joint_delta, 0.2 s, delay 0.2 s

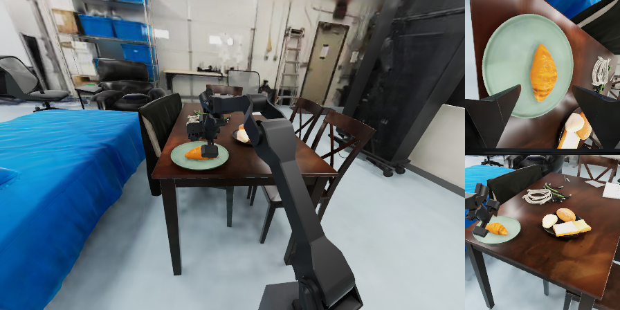R joints 19 138 123 -40 0 -77, 569 199 89, 54 19 -82, 83 6 56, 86. Camera -110 203 417, 86 -16 -48, -14 -99 8

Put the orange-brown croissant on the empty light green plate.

R501413437474501501499
